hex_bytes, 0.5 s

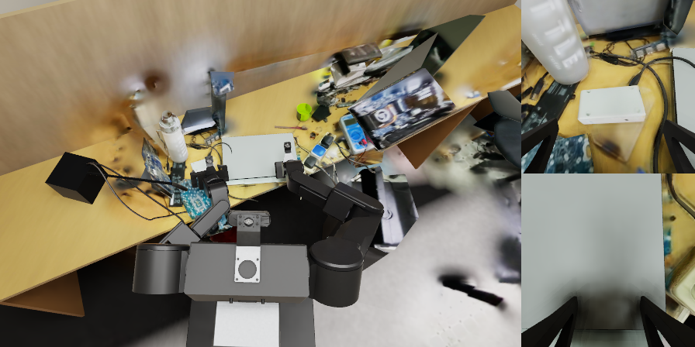R 129 1173 649, -5 88 48, 99 -1 11, 60. L -201 1142 626, -37 50 79, 93 16 34, 100. Camera 1205, 2 88 47, 100 -2 0

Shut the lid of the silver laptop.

7F07FD81A80080080065783B7F288E85679F810011
